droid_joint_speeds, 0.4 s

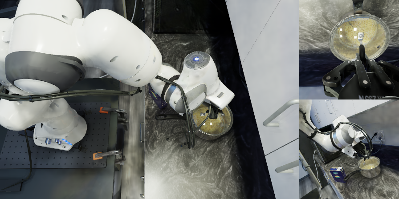R joints -31 17 29 -133 -44 168 41, 606 22 146, 38 -3 -92, 10 99 1, 14. Camera 334 -343 938, 1 47 -88, 100 -3 0

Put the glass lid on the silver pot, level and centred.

[0.01, 0.00, -0.01, 0.00, 0.00, 0.00, 0.00, 1.00]
